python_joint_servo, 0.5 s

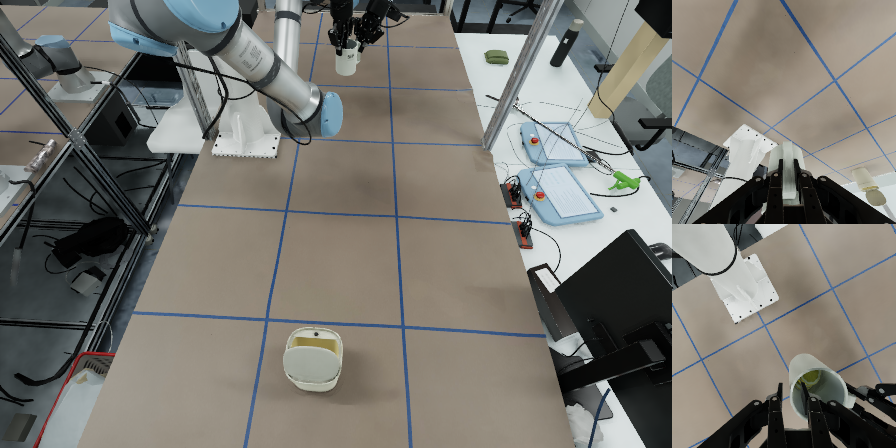R joints 31 -20 104 -134 111 -85, 373 41 366, 1 0 -100, 47 88 0, 30. L joints -54 -132 -104 -69 -160 -94, 436 117 335, -41 -40 -82, 70 -71 0, 19. Camera 418 -1155 988, -3 58 -81, 100 5 0
right.servo_j([0.542, -0.354, 1.820, -2.341, 1.932, -1.478])
right.gripper.move(0.030)
left.servo_j([-0.945, -2.312, -1.816, -1.202, -2.788, -1.639])
left.gripper.move(0.019)

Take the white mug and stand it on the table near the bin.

right.servo_j([0.540, -0.371, 1.815, -2.322, 1.938, -1.477])
right.gripper.move(0.025)
left.gripper.move(0.000)
